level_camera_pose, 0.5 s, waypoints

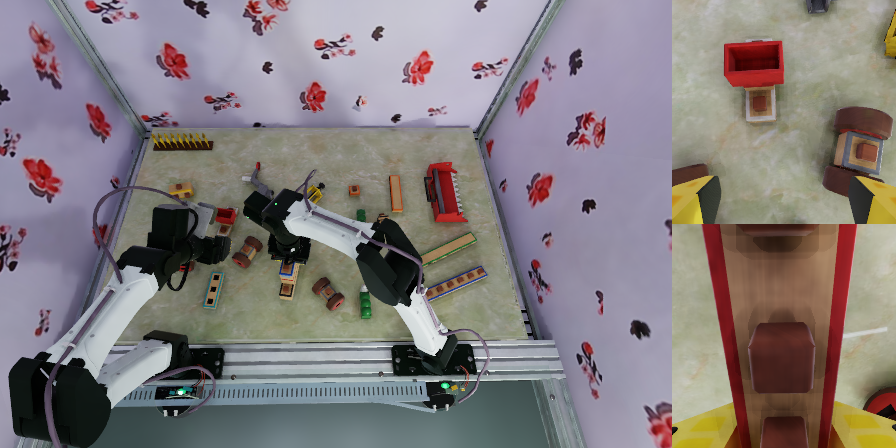R -95 845 362, -1 100 -1, 99 1 -14, 31. L -294 798 392, 17 79 60, 97 -1 -25, 66. Camera 912, 2 88 48, 100 -2 0
R476711341499600499599501486031 L426700348517579560597499475066

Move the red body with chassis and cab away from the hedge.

R477716340499600499599501486000 L426701347515580558597499476066
